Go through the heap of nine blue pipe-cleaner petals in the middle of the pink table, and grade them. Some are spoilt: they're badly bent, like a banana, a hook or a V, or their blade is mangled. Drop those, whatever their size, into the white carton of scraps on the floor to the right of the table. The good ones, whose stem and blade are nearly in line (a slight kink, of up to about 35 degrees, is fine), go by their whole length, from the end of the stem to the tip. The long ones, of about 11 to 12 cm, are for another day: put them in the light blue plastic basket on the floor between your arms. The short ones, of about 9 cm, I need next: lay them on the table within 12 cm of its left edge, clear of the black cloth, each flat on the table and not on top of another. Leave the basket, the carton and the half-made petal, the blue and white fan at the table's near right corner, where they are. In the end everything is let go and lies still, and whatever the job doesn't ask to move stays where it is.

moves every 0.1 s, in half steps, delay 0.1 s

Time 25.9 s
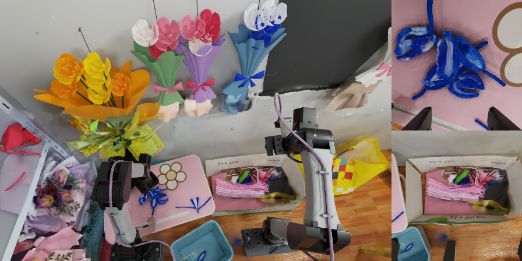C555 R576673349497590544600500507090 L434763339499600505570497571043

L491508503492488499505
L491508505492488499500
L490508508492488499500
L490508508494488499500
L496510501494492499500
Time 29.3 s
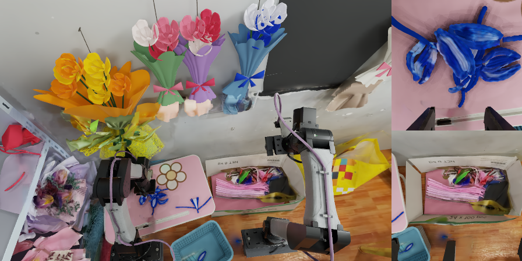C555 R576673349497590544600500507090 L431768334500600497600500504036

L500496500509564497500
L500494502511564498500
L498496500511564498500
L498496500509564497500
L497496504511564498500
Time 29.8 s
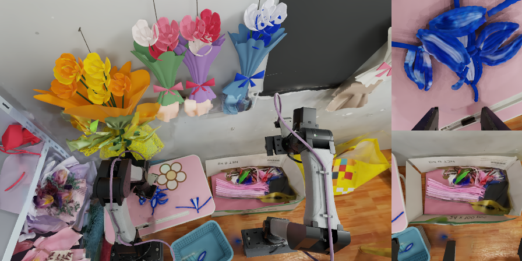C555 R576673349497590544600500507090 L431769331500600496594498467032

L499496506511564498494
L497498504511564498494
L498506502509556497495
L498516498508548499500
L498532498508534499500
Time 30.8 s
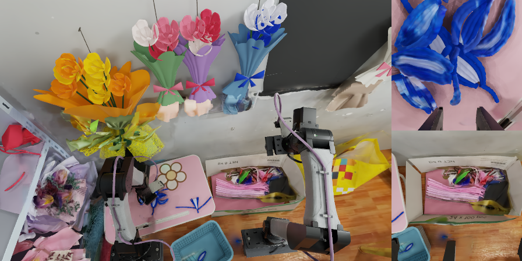C555 R576673349497590544600500507090 L431777330501600498570498429025

L498524500
L498520500
L498516502
L498514502
L498514502
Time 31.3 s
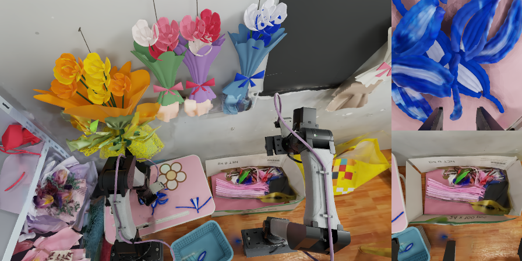C555 R576673349497590544600500507090 L431781330501600498570498428025

L498514500
L498514500
L498510502
L498506502
hold
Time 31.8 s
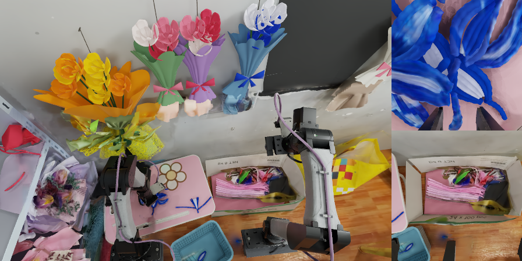C555 R576673349497590544600500507090 L431783329501600499570499428025

hold
hold
hold
hold
L501500496
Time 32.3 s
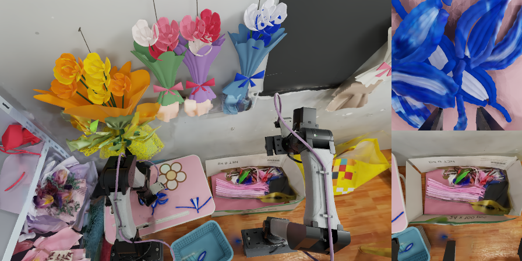C555 R576673349497590544600500507090 L431783330501600500569500428025

hold
hold
hold
L500500498500500500475
L500500498500500500475
L500500500500500500491
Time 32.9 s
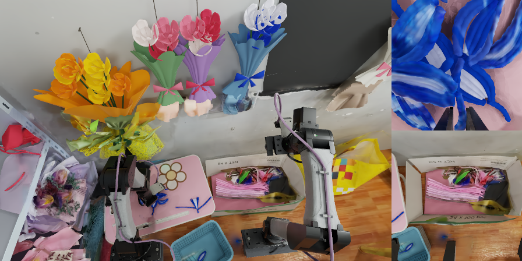C555 R576673349497590544600500507090 L431784330501600500569500428008

L500498502500500500493
L500498502500500500493
L500498502500500500493
L500492502
L500484502
L502456502
L503426505
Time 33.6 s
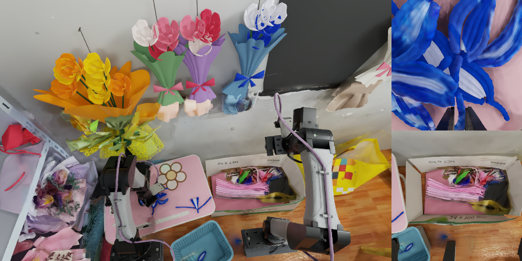C555 R576673349497590544600500507090 L431784329501600500569499428008

L515396509
L525384506
L549382500
L569380498492498501493
L553414497492496501493
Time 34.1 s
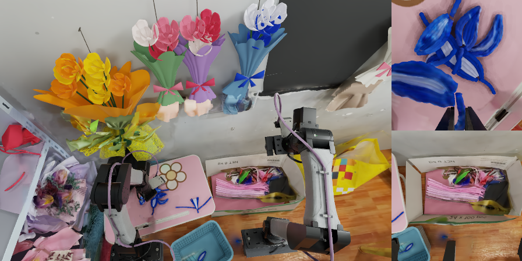C555 R576673349497590544600500507090 L435764333501600503568502426008

L528450491494492501493
L503482480492490501493
L499492484494492501493
L499492494498494502493
L500492498
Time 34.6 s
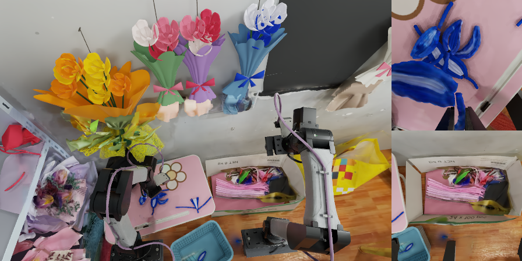C555 R576673349497590544600500507090 L441757332501600501568500426008

L500492500
L501492504
L503494505
L501496504
L501498504
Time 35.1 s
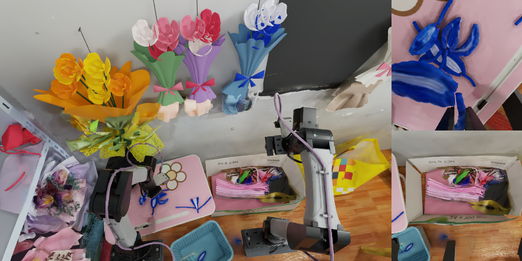C555 R576673349497590544600500507090 L441756332501600500570500428008

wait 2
L503500509500502498493
L512502524504506499493
L528506549506514499493
L550514576511522498493
L575526596513530498493
L595538608515536496493
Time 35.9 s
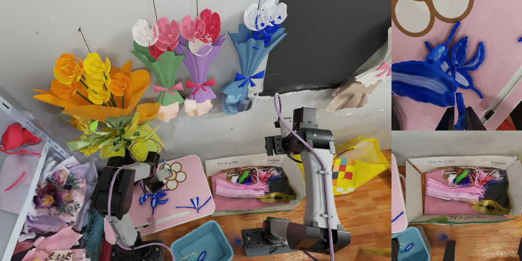C555 R576673349497590544600500507090 L445755340501600505566503425007

L618546618519542495493
L639554624523546494493
L662562619525550494493
L684570609526552492493
L699578593528552491493
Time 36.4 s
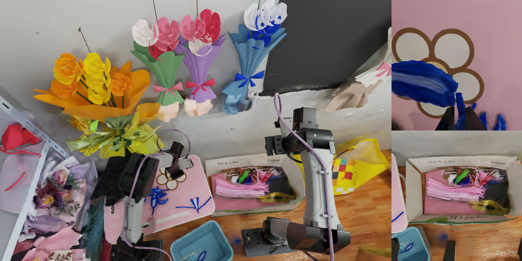C555 R576673349497590544600500507090 L472763363507598516542511410007

L711586573528554489493
L715592547528554489493
L715596523528552489493
L707596499527550486493
L694594481527548486493
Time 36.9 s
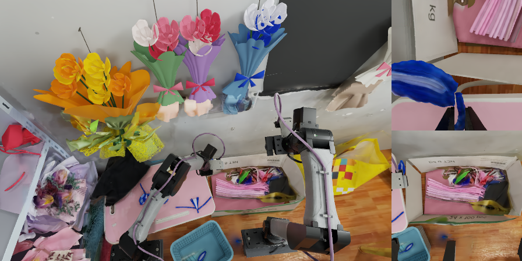C555 R576673349497590544600500507090 L512776374520594526514524404007

L676588468525544486493
L655582460523540486493
L631574456520536487493
L607564458518530489493
L579554465514524490493
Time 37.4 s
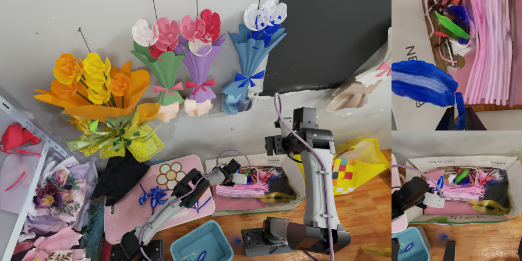C555 R576673349497590544600500507090 L549792364537588530487537408007

L550542478512516492493
L526532492509510493493
L512524500507506495493
L505524505505504495493
L503524505505502497493
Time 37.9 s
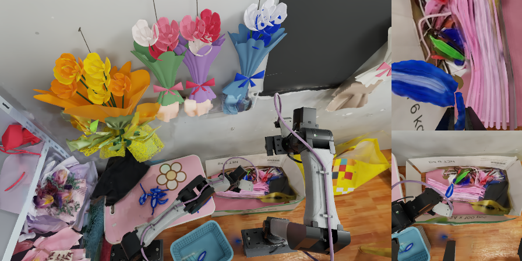C555 R576673349497590544600500507090 L558795359541586530480541411007

L503524505
L503524505
L500524502
L498518500
L500506502
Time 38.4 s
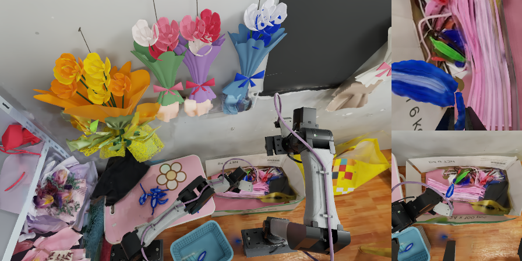C555 R576673349497590544600500507090 L558798359542585531480542412007

L503496505
L503494505
L502494502
L500496502
L500496502
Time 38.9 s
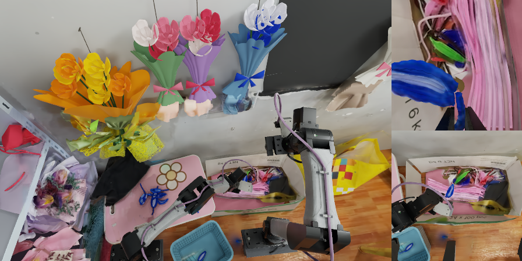C555 R576673349497590544600500507090 L558798359543585532480543412007

hold
L500496502
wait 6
L500498500500500500518
L500498500500500500518
L500498500500500500515
hold
hold
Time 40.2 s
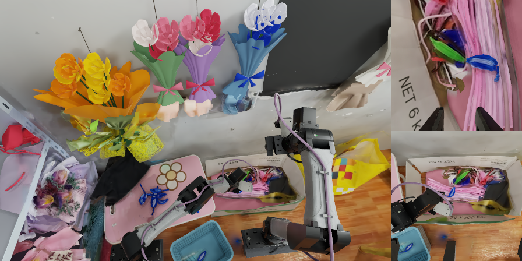C555 R576673349497590544600500507090 L558798360543585532480543412024

hold
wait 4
L493496505
L475488516497496504500
L444478531495492507500
L411462547494488511500
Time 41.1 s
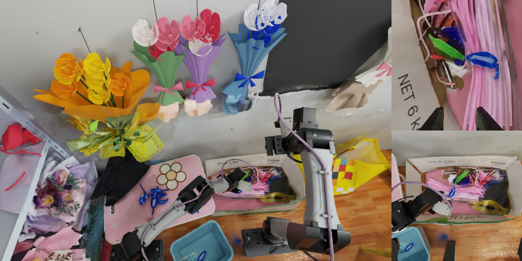C555 R576673349497590544600500507090 L556799360541586531480542412024

L380438558491484515500
L357420563491482517500
L333414552489482518500
L310418530484480522500
L293424503480480523500
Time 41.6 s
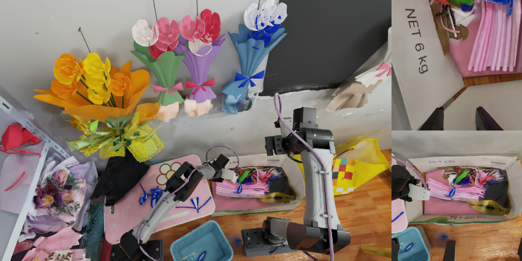C555 R576673349497590544600500507090 L531790371529591530487535407024

L283428475476480522500
L282432446472480522500
L292434423470482519500
L308438404471482517500
L327446387469484515500
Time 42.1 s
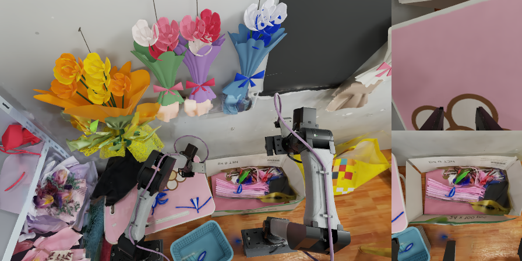C555 R576673349497590544600500507090 L486775369511597521502521402024

L351456377469486513500
L377464377472490509500
L404474384474492508500
L432482401477494504500
L460490428481498503500
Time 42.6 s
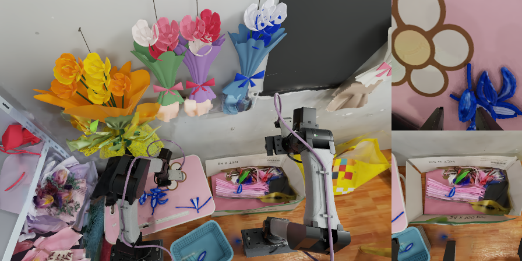C555 R576673349497590544600500507090 L454765350502600507514507401024

L482496454487500502500
L493498468490502500500
L499500473492502501500
L498500475492502501500
L498500475492502501500
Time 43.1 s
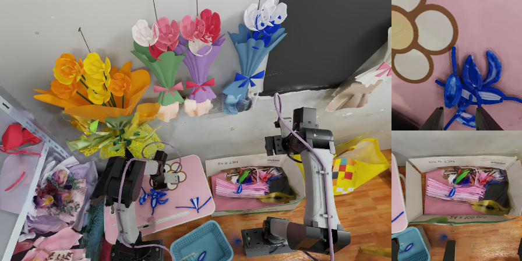C555 R576673349497590544600500507090 L450763344501600503516503401024

L498500475492502501500
L500498478492502501500
L501500484
L501500492
L503500496
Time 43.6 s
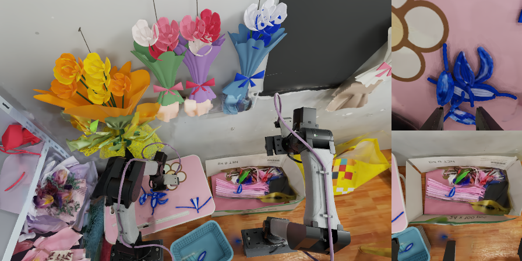C555 R576673349497590544600500507090 L449763342500600500515500401024

hold
hold
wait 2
L504526515502496498500
L505554529502494498500
L507580540502492498494
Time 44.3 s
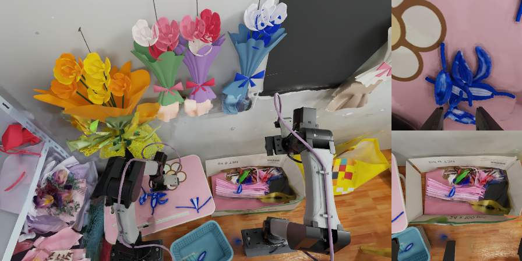C555 R576673349497590544600500507090 L449764342500600499515499401024

L511596544500490498494
L508568534502490498500
L507560530504492499500
L506556523506494499500
L505558517504496499500
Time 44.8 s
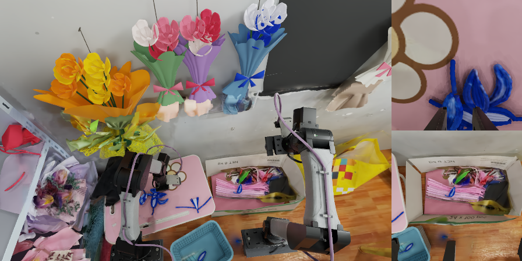C555 R576673349497590544600500507090 L450776346500600499517499402019

L503550509
L501538508
L502536511
L503540509
L501542504
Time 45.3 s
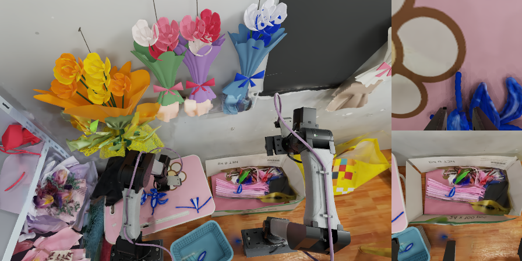C555 R576673349497590544600500507090 L450782347500600500518500402019

L502540502
L502536502
L501536504
L501534504
L502534502
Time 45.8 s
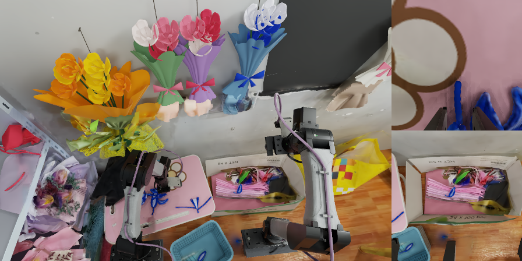C555 R576673349497590544600500507090 L450786347500600500518500402019

L502532500
L500532500
L500528500
L500524500
L502520502
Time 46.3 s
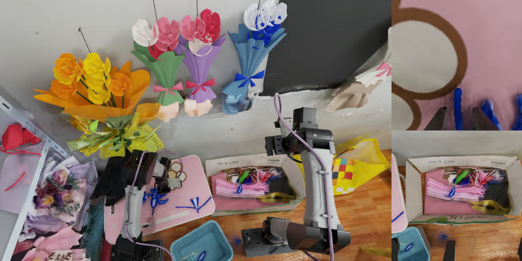C555 R576673349497590544600500507090 L450789347500600500518500402019

L502520502
L500518500
L500510498
hold
hold
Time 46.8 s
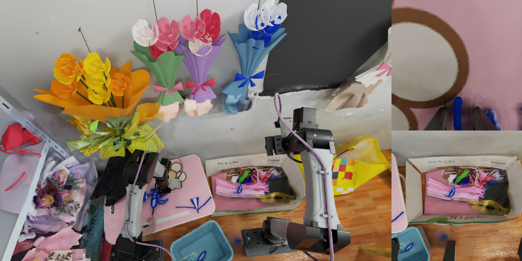C555 R576673349497590544600500507090 L450791347500600500519500402019

hold
hold
hold
L500500498500500500480
L500500498500500500481
L500500500500500500494
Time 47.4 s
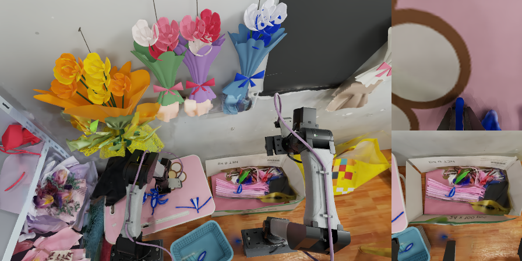C555 R576673349497590544600500507090 L450791347500600500519500402006

L498500498498500500495
L500500498498500500495
L500494498
L498486498
L499456496
L498426498
L501396494
L503378492
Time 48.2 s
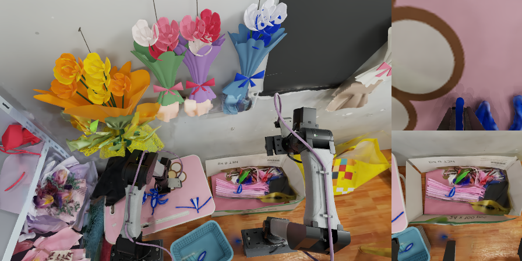C555 R576673349497590544600500507090 L450787347500600499519499402006

L507366469
L510360445
L511374435494500501495
L513394437494500501495
L504438452493498503495
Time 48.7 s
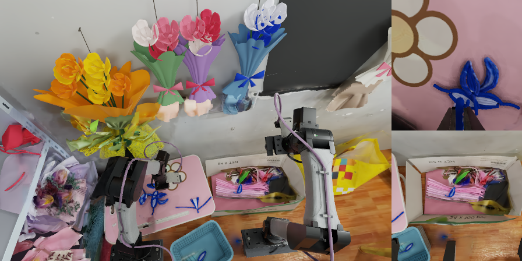C555 R576673349497590544600500507090 L452761344501600503519503402006

L499472461491498503495
L495490473491498503495
L495492481
L496492487
L498492489
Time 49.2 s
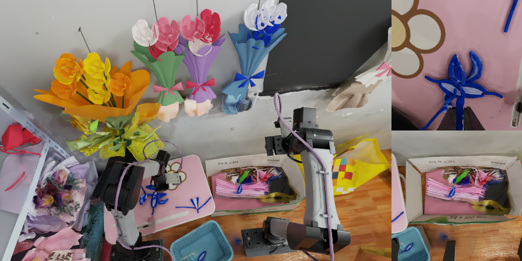C555 R576673349497590544600500507090 L453757340501600500520500402006

L497492491
L499492496
L500492500
L501494504
hold
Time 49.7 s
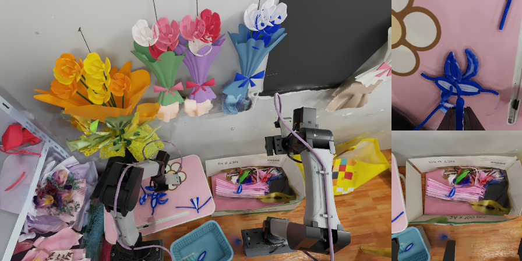C555 R576673349497590544600500507090 L452756338501600499520499402006

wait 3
L516510478
L530522454
L541532436
L545534439
L547532449509496497495
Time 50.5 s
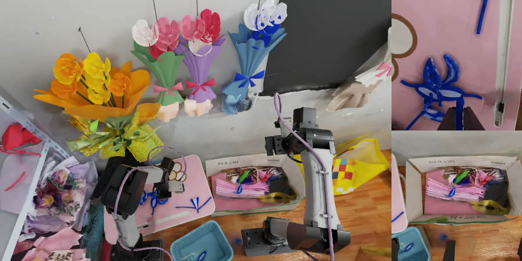C555 R576673349497590544600500507090 L457759329499600496518496402006

L549530454511494498495
L551530454511492496495
L551532454509492495495
L551532454509490495495
L551534452507490495495
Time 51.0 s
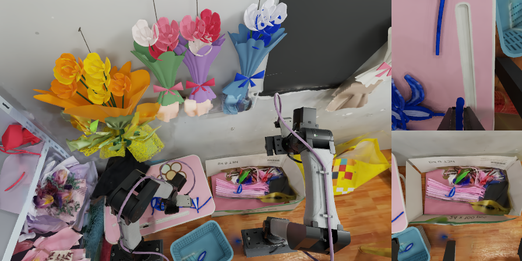C555 R576673349497590544600500507090 L466765314499600497516497401006

L552538448507490497495
L548542443504490499495
L545546439502490498495
L543546438502488498495
L543544438502488498495
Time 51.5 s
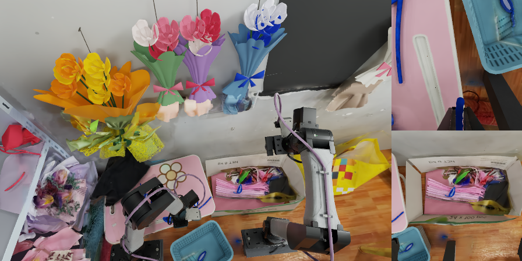C555 R576673349497590544600500507090 L476770303500600499515499401006

L545544439502488498495
L545544439502488498495
L545544437502488498495
L549544439502488498495
L555544442503488496495
